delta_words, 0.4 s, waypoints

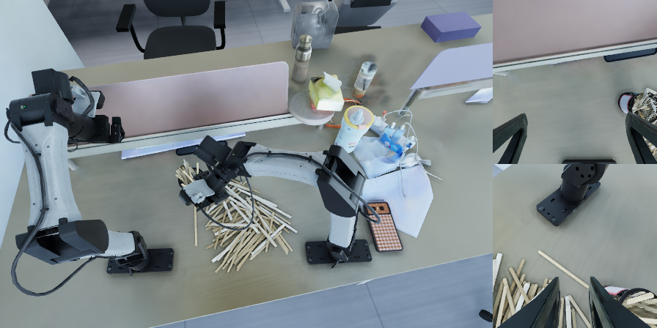R -156 746 318, -60 72 -33, -66 -22 72, 29. L -398 585 454, -3 88 47, 100 1 4, 98. Camera 896, -1 85 52, 100 1 0

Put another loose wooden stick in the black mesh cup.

R left 14 down 35 near 29 tipaway 18 ccw 22 tipright 12 open 1 L right 0 open 1
